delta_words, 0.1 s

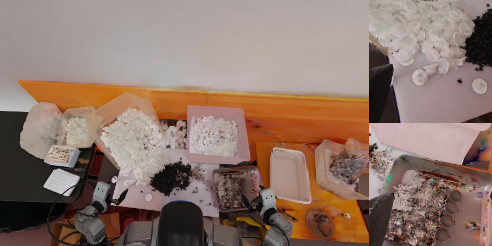R 296 826 103, -29 58 76, 94 4 33, 82. L -263 849 121, 38 59 71, 91 -10 -40, 82. Camera 1004, 2 89 45, 100 -2 0

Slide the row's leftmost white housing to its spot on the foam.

L left 1 down 9 away 3 tipnear 1 cw 2 tipleft 1 close 40
